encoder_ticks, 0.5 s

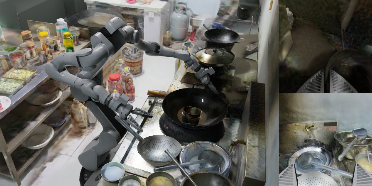R joints -127 3 8 -164 6 -17 5, 355 -258 267, 94 0 -34, -1 -100 -2, 119. L joints 47 50 -5 -69 -51 38 -13, 611 571 42, 73 -1 -69, 17 -97 19, 8. Base. Camera 840 -1376 1310, -35 75 -56, 90 43 0
605,2083,2135,184,2119,1852,2102,119,2578,2613,1995,1267,1466,2486,1899,8,0,0,2048

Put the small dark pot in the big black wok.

605,2083,2135,184,2119,1852,2102,119,2534,2642,1991,1253,1457,2553,1909,0,0,0,2048
